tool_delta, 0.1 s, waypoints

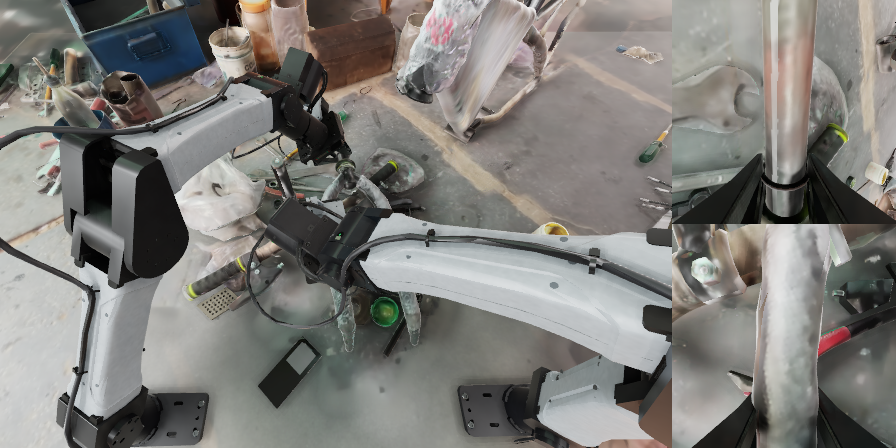R -5 494 199, -7 91 40, 98 -2 20, 28. L 14 460 433, 57 78 26, 78 -61 13, 31. Camera 551, 1 88 48, 100 -1 0

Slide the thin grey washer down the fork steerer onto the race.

R499498500500500501491 L497501498501502500490
